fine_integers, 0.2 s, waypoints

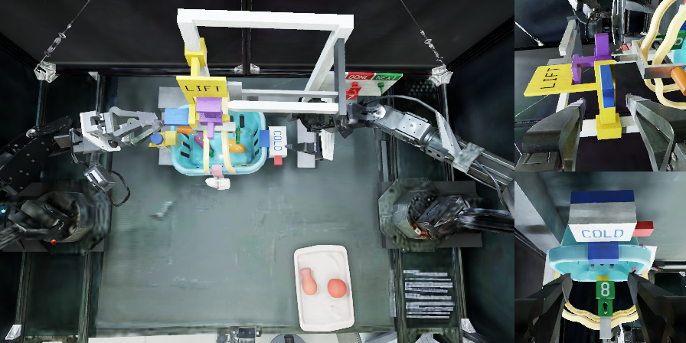R 197 -109 175, 2 78 -62, -100 2 0, 57. L 179 185 308, 15 -99 0, 4 1 -100, 42. Camera 1 -1 899, 14 -3 -99, 0 -100 3
19703,-10919,17497,-16640,16950,8035,5748,17895,18453,30817,-1201,21310,-21177,4236

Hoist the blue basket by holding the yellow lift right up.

11708,-9880,18497,-21763,16121,5104,5784,18880,15448,30817,-1544,21215,-21401,4214
